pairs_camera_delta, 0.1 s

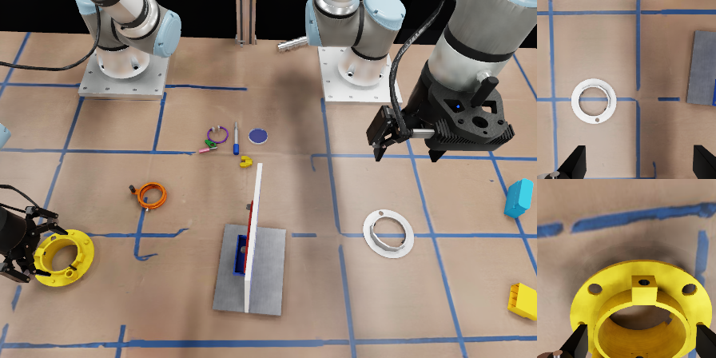R -465 166 761, 28 50 82, 10 -86 49, 88. L 220 -34 563, -6 55 83, -100 -1 -6, 88. Camera 814, 6 -49 -87

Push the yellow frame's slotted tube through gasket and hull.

R: position x=+4 y=+6 z=+11 rotation rx=+0.1 ry=+0.0 rz=+0.0
